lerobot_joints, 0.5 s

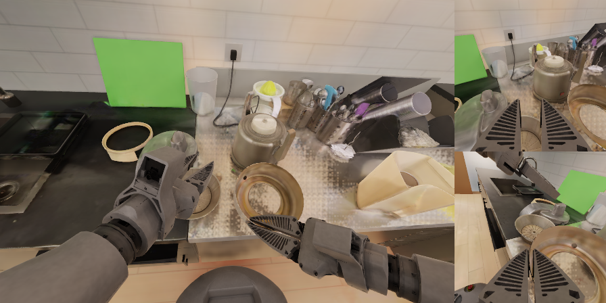R joints -87 -40 -3 -146 4 -33 33, 350 -15 136, 49 70 -52, 86 -48 16, 8. L joints 75 32 -4 -154 -36 60 6, 483 113 215, 80 -37 -47, -44 -89 -5, 39. Camera 230 94 563, 64 -11 -76, -8 -99 7
{"right_j1.pos": -87.4, "right_j2.pos": -39.7, "right_j3.pos": -2.8, "right_j4.pos": -146.4, "right_j5.pos": 3.5, "right_j6.pos": -32.5, "right_j7.pos": 33.5, "right_grip.pos": 6, "left_j1.pos": 74.7, "left_j2.pos": 31.6, "left_j3.pos": -3.9, "left_j4.pos": -153.6, "left_j5.pos": -36.1, "left_j6.pos": 59.6, "left_j7.pos": 6.3, "left_grip.pos": 33}

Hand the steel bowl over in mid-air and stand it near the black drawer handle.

{"right_j1.pos": -82.0, "right_j2.pos": -41.0, "right_j3.pos": -9.2, "right_j4.pos": -149.6, "right_j5.pos": 1.8, "right_j6.pos": -38.3, "right_j7.pos": 33.2, "right_grip.pos": 0, "left_j1.pos": 78.7, "left_j2.pos": 29.4, "left_j3.pos": 2.8, "left_j4.pos": -159.6, "left_j5.pos": -33.5, "left_j6.pos": 61.5, "left_j7.pos": 14.0, "left_grip.pos": 33}
